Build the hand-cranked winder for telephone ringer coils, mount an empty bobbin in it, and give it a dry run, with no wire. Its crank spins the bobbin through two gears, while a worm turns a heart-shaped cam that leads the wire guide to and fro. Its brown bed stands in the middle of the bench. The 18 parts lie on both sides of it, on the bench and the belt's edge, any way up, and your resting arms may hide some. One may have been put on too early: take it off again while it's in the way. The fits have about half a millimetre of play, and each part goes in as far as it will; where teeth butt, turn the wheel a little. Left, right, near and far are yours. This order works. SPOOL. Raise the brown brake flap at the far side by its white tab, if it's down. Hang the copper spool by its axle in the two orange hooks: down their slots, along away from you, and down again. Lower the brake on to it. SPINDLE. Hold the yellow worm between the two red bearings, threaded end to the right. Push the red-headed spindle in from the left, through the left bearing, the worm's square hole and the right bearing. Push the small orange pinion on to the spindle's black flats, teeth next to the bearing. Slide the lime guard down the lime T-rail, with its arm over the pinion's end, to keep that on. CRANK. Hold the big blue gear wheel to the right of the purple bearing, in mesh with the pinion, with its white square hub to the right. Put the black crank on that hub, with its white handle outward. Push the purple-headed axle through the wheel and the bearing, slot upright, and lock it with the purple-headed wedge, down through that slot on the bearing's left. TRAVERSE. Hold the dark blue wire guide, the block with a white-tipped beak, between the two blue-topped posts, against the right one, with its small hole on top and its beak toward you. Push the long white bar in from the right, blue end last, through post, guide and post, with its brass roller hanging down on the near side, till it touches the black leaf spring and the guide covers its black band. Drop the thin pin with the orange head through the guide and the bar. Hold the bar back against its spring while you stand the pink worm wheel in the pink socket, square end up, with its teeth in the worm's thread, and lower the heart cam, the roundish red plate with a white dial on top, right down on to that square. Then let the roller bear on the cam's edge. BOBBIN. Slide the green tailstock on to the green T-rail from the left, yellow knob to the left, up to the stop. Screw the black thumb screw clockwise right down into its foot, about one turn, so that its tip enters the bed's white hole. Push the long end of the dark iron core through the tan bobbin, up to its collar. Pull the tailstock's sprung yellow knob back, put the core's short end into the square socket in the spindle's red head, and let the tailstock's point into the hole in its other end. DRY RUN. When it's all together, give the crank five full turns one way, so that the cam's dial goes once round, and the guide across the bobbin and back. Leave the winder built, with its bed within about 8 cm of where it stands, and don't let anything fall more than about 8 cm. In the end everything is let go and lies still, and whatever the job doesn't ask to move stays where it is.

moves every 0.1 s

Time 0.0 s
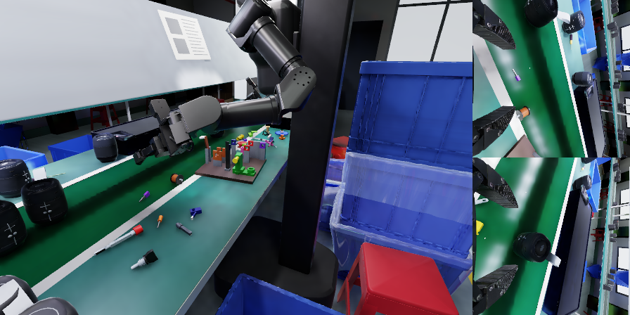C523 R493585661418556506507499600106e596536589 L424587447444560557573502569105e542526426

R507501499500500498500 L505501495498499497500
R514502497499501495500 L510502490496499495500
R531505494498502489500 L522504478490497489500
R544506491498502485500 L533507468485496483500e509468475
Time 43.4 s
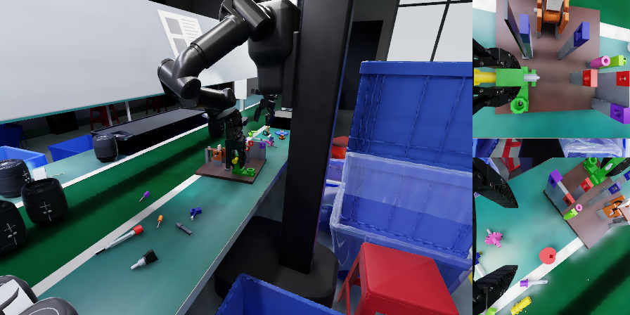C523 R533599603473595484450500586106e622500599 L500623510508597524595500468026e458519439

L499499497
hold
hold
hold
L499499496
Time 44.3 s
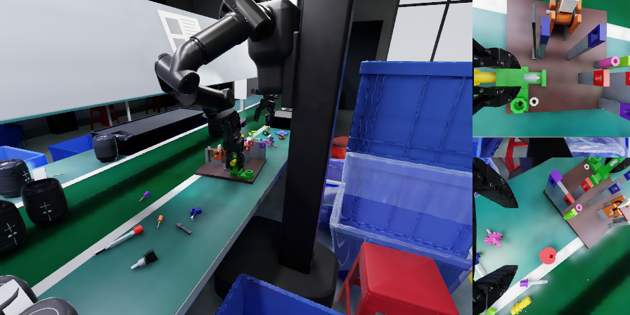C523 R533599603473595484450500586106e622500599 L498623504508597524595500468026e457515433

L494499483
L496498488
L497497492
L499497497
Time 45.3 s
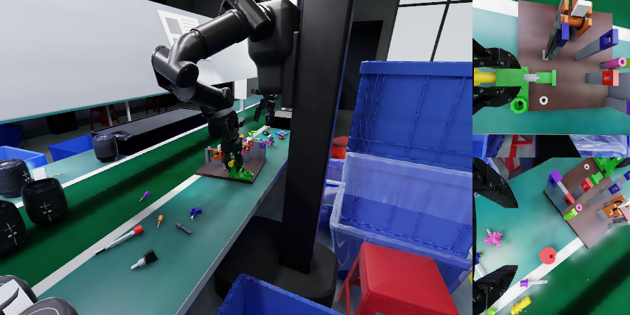C523 R533599603473595484450500586106e622500599 L496620498509597525595500468026e458509427

L487488485
L477488479
L459493473
L448498470
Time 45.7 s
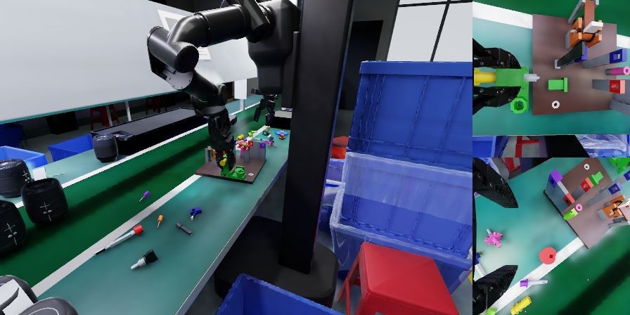C523 R533599603473595484450500586106e622500599 L485616489510596525594499467026e461498418

L443501467
L446501468
L456501474
L463501478
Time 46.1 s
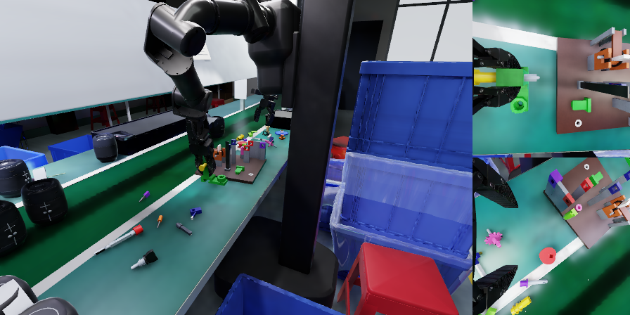C523 R533599603473595484450500586106e622500599 L467616478509596525595499468026e466489410

L476500486
L482500491
L491500497
L494500499
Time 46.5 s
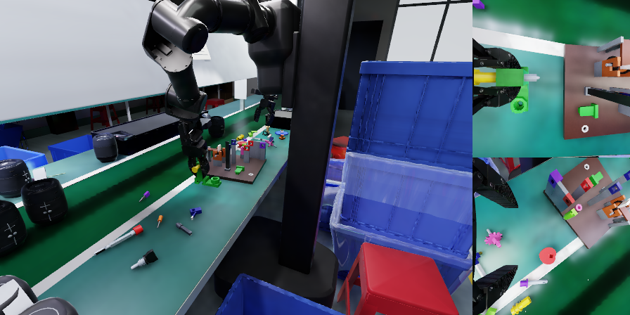C523 R533599603473595484450500586106e622500599 L462616475509597525595499468026e467487408

L497500500
L498500500
L498500500
L498500500
L498500500
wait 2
L500505499
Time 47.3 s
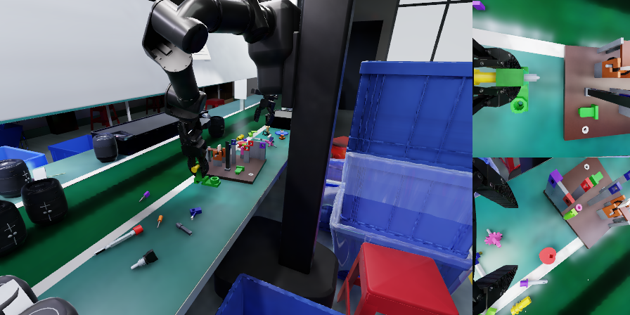C523 R533599603473595484450500586106e622500599 L461617475508597525595500468026e467488409

L500510499
L502516499
L504521499
L504518498
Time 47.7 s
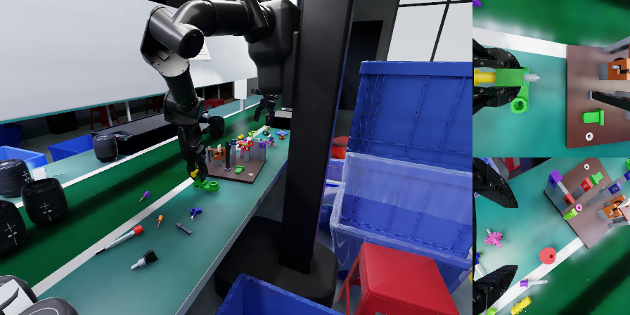C523 R533599603473595484450500586106e622500599 L460623475508597525595501468026e464490412

L504514498
L503509498
L504507499
L504504499
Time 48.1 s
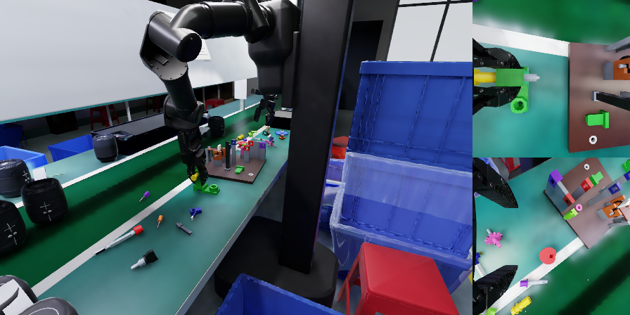C523 R533599603473595484450500586106e622500599 L460626475508597525595500468026e463492413

L504502499
L503501499
L503501499
L503501499
L503501499
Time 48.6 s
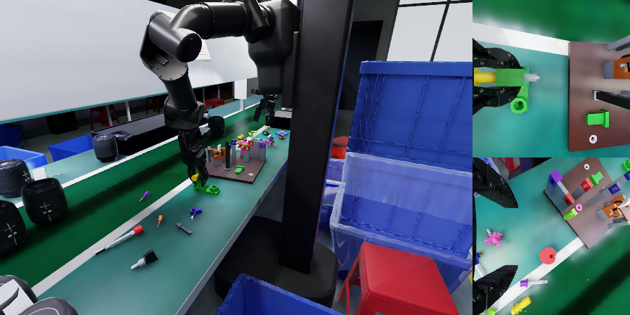C523 R533599603473595484450500586106e622500599 L460626475508597525595500468026e463493413

hold
hold
hold
hold
R498502506501499501460 L500500500500500500520
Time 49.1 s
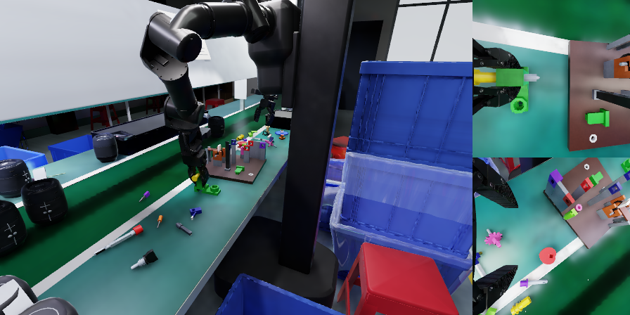C523 R533600603473595484449500586104e622500600 L461626475508597525595500468026e463493413

R496504513502497501460 L500500500500500500520
R490510530506493503460 L500500500500500500517
R485514542508490504469 L500500500500500500508
R483518555510488504484 L499495498
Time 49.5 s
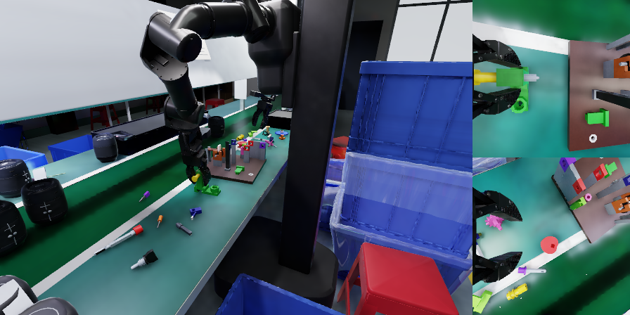C523 R528604615470595488440491579059e618501606 L461626475509597525595500468044e463492413

R480520562511486505492 L499489497
R479522565512485506500 L497476494
R480522565511485506500 L495466493
R482521561510486505500 L494460493501499501500
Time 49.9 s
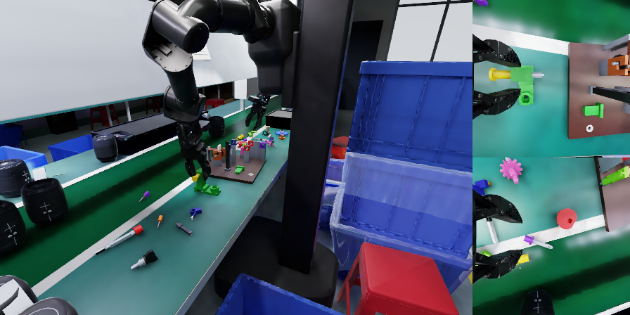C523 R519612640463593495426473561054e609503619 L461616471510597524595499468045e470486407

R483520559511487504500 L494457495502498501500
R486516546509489503500 L503460502508493500500
R488513537506492503500 L511463510513488499500
R492508525504495502500 L519468513515486498500
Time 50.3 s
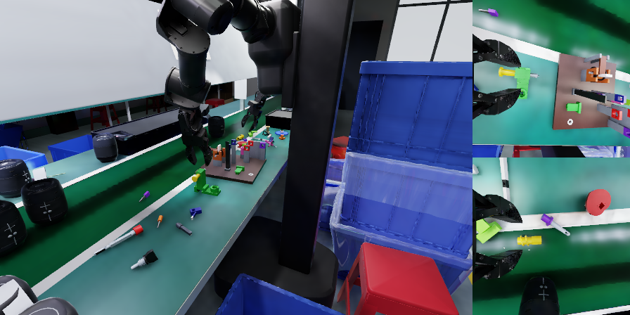C523 R513618657458591500420463547054e599505627 L464600473506592538598501480045e484477399

R495505517503497501500 L522472516516485497500
R497502507 L522478512514487496500
R499501503 L518483509511489497500
L512489505507493499500
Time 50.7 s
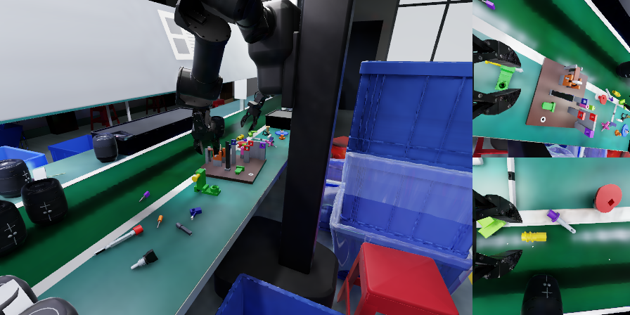C523 R512619661457590500419462544054e597506628 L471592479501583555600500497045e495471396

L509493503504496499500
L504497502
L502499501
hold
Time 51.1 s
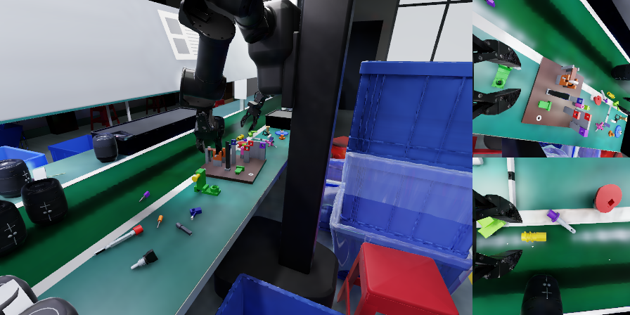C523 R512619661457590500419462544054e596507627 L472591479500582557600500500045e496470395

hold
R496503495499500499500
R492507491
R483514483498500497500
R477520476497500495500
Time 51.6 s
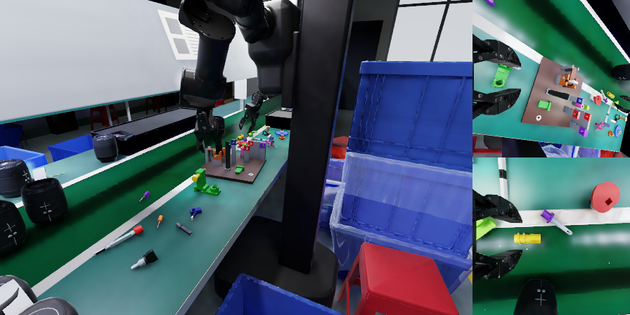C523 R508624656462592499417466545054e594511626 L472590479500582557600500500045e496470395

R476522482497500497500
R481523491
R489519498
R493513498
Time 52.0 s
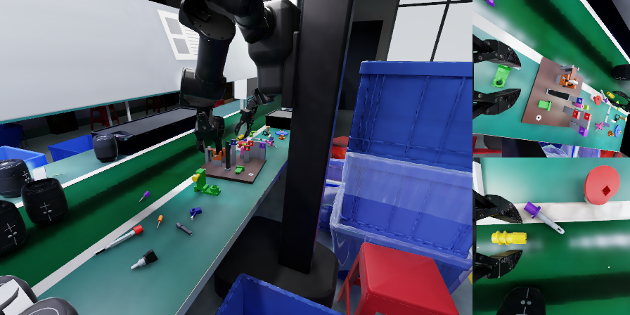C523 R502632652463593497417468545054e587519624 L472590479500582557600500500045e496470395

R496506500
R498501499
hold
hold
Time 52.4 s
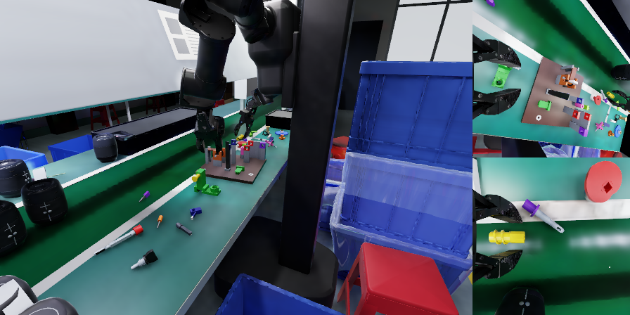C523 R502633652463593497417468545054e586520624 L472590479500582557600500500045e496470395

hold
R500501500500501500460
R500501500500501500460
R500500499500500500460
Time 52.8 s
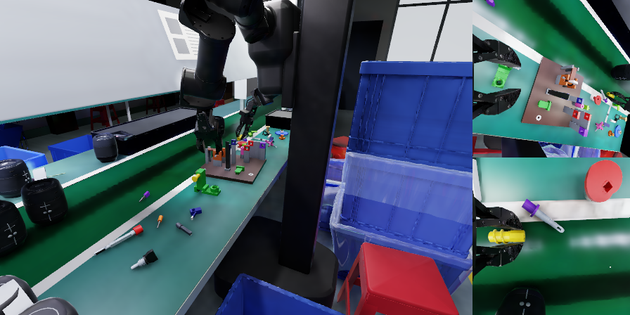C523 R502633652463593497417468546026e586521624 L472590479500582557600500500045e496470395

R500500500500500500473
R500500501500500500477
R500500501500500500477
R500500500500500500477
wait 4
R501493500
R502486500
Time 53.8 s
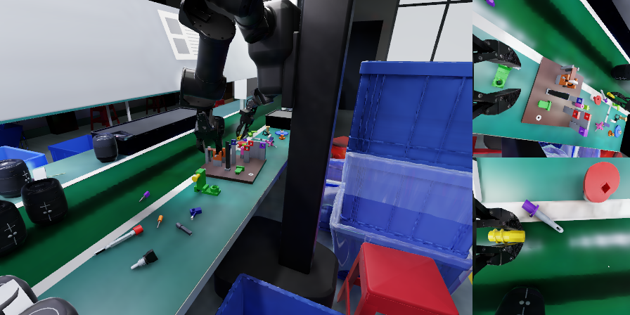C523 R502631652463593497417468546024e587519624 L472590479500582557600500500045e496470395

R503469499
R505456497
R504446490500499499490
R504444483499498497490
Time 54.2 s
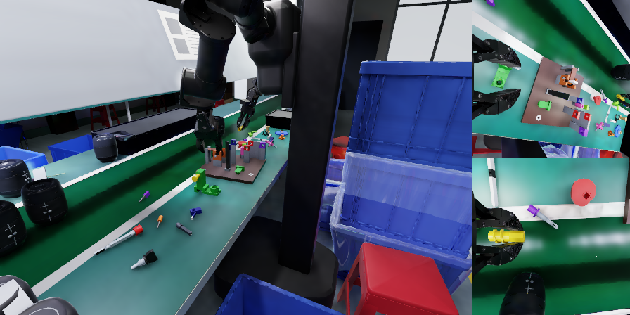C523 R503613650464593497417470546024e595508627 L472590479500582557600500500045e496470395

R503451466498497496490
R504459454497497495490
R505473438495497494490
R504482433495496494490
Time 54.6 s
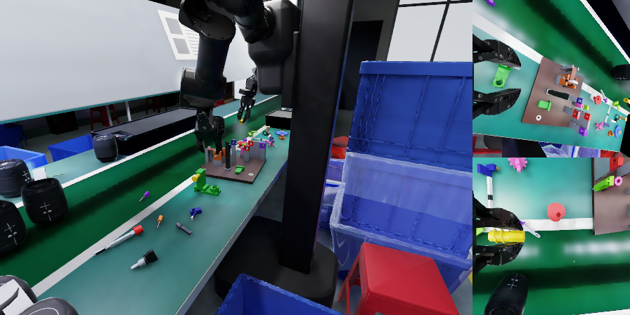C523 R505598631472596492413479545024e600501628 L472590479500582557600500500045e496470395

R505491428494495493490
R505496428494496493490
R504498428495496493490
R504498427494495493490
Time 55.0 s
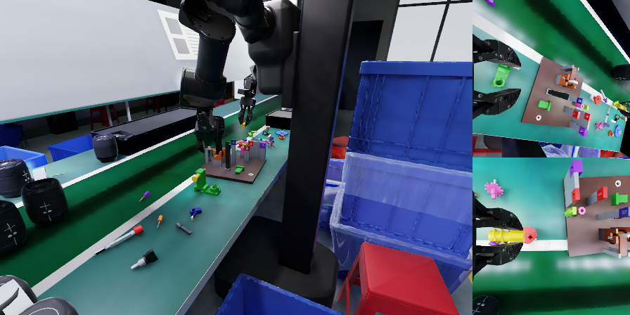C523 R508597603484597484409492542024e595507628 L472590479500582557600500500045e496470395

R503498426493495493490
R502498426494496494490
R502499425494496494490
R504500424493495493490
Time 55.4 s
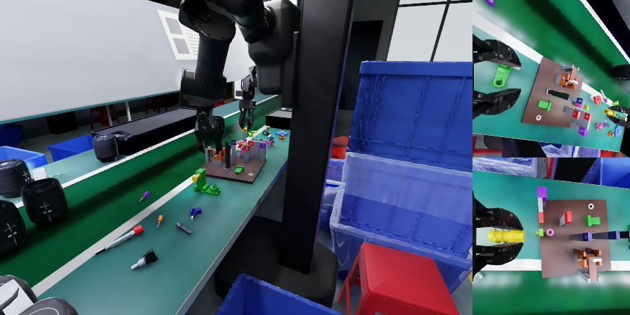C523 R511596576495597477407504537024e586522622 L472590479500582557600500500045e496470395

R504502430493496493490
R504505438494496494490
R503509453496497496490
R503512464497498496490
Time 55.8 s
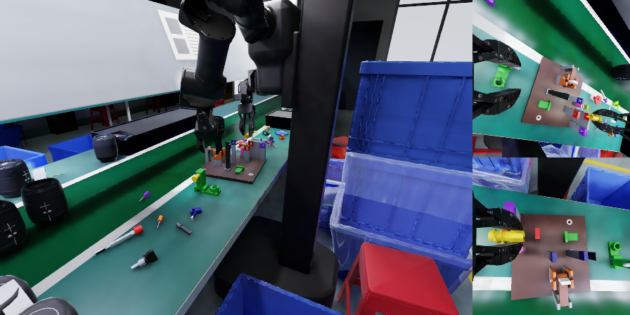C523 R512599554503596471407513533024e576535612 L472590479500582557600500500045e496470395

R503511478498499497490
R501509486
R501505494
R501502496
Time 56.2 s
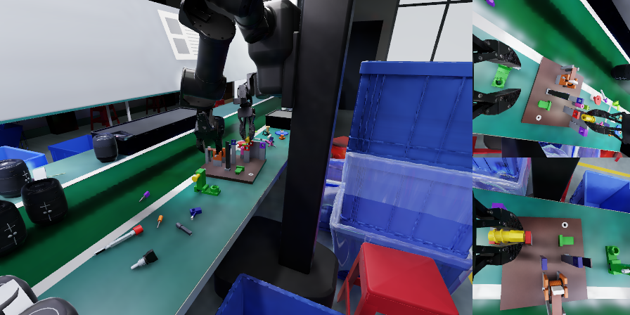C523 R513602549505595469407516532024e574537608 L472590479500582557600500500045e496470395

hold
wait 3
R501500499498499500490
R501500499497498501490
R501500501496499502490
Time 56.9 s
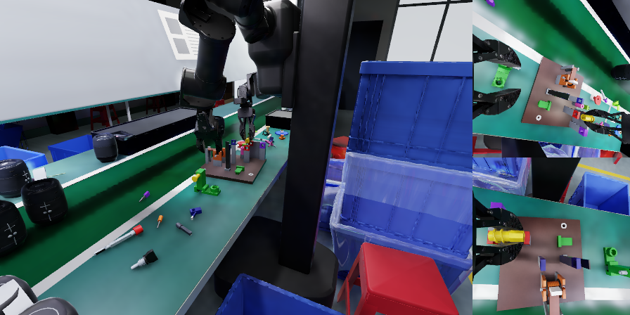C523 R513602548505594467406515530024e576537609 L472590479500582557600500500045e496470395

R501500499495499502490
R501504501496499501490
R501508502497500501490
R502507505
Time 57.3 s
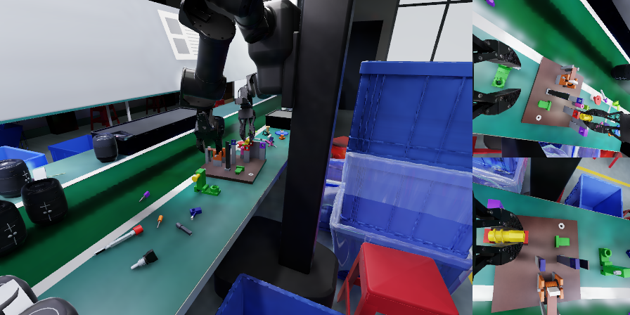C523 R513604548503593462405515529024e580535609 L472590479500582557600500500045e496470395

R504503506500500499490
R502502503503500498490
R501502500505500498490
R500504500506500498490
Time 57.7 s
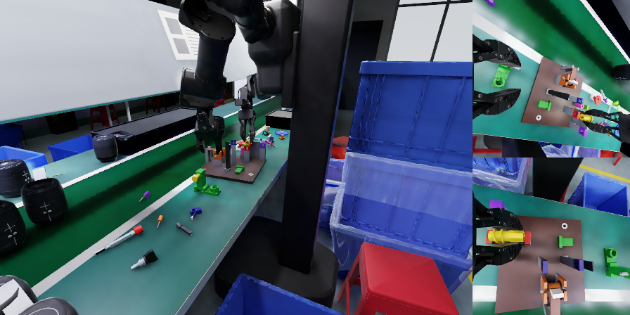C523 R513604549505594467406515529024e578536609 L472590479500582557600500500045e496470395

R501504500506500497490
R500505500504500498490
R500506500
R501504501
